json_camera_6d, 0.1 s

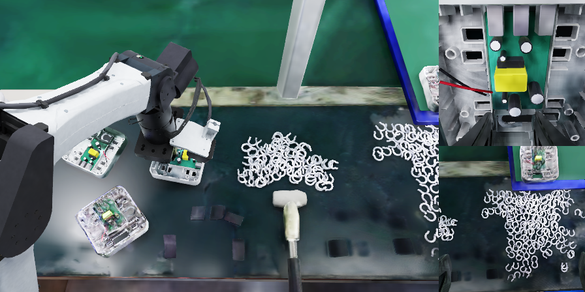R 379 -56 466, 4 -4 100, 100 1 -4, 98. L -104 10 764, 1 43 90, -19 89 -42, 33. Camera 712, -2 -43 -90
{"right": {"position": [0.379, -0.056, 0.466], "rotation": [0.006, -0.999, -0.043, 0.999, 0.008, -0.037], "gripper": 0.098}, "left": {"position": [-0.104, 0.010, 0.764], "rotation": [0.981, 0.171, -0.089, -0.193, 0.887, -0.420], "gripper": 0.033}}

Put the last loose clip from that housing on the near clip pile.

{"right": {"position": [0.379, -0.056, 0.466], "rotation": [0.006, -0.999, -0.043, 0.999, 0.007, -0.037], "gripper": 0.098}, "left": {"position": [-0.103, 0.012, 0.769], "rotation": [0.980, 0.175, -0.092, -0.197, 0.887, -0.418], "gripper": 0.034}}
